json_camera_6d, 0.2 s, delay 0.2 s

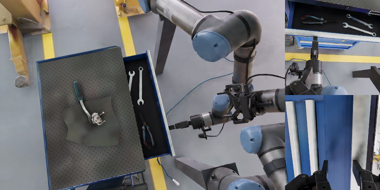R 156 180 1071, -96 25 14, -19 -18 -96, 42. L 315 40 788, -55 12 83, -21 -98 -1, 88. Camera 995, 0 -23 -97
{"right": {"position": [0.156, 0.180, 1.071], "rotation": [0.218, 0.950, -0.224, -0.193, -0.183, -0.964], "gripper": 0.042}, "left": {"position": [0.315, 0.040, 0.788], "rotation": [-0.805, 0.181, -0.565, -0.215, -0.977, -0.007], "gripper": 0.088}}

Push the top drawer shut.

{"right": {"position": [0.127, 0.186, 1.068], "rotation": [0.216, 0.950, -0.226, -0.193, -0.186, -0.963], "gripper": 0.042}, "left": {"position": [0.315, 0.041, 0.788], "rotation": [-0.805, 0.181, -0.565, -0.215, -0.977, -0.007], "gripper": 0.088}}
